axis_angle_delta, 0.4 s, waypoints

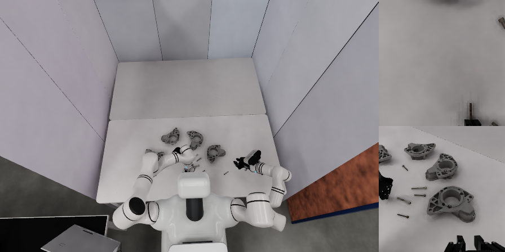R 321 -272 144, 48 47 -74, 67 -74 -4, 20. L 305 25 17, 0 0 -100, 78 -63 0, 6. Camera -110 17 1386, 48 -1 -88, -3 -100 -1

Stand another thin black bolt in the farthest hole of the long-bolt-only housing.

right rotation: 0.30 -0.50 -0.81 0.1; gripper: 2.0
left position: 0.3 0.0 0.9; rotation: 0.00 -0.01 -1.00 39.8; gripper: 0.0
